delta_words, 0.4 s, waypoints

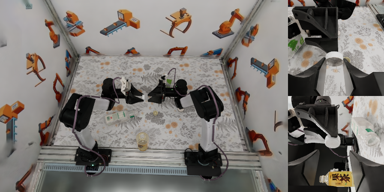R 26 810 450, -100 0 4, 0 100 -2, 59. L -21 802 445, 100 0 -3, -3 -2 -100, 31. Camera 942, -1 87 49, 100 1 0

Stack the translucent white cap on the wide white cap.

R left 31 up 4 near 3 tipaway 0 close 6 L right 0 tipaway 0 close 6
